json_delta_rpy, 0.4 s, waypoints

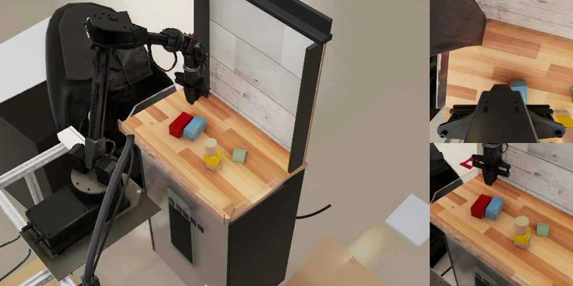R 324 83 71, 1 1 -100, 21 -98 -1, 3. Camera -314 -683 980, 46 50 -73, 73 -68 0

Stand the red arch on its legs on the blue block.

{"arm": {"position": {"x": 1.8, "y": 0.3, "z": -16.9}, "rotation": {"roll": -0.4, "pitch": 0.0, "yaw": 0.1}, "grip": 0.06}}
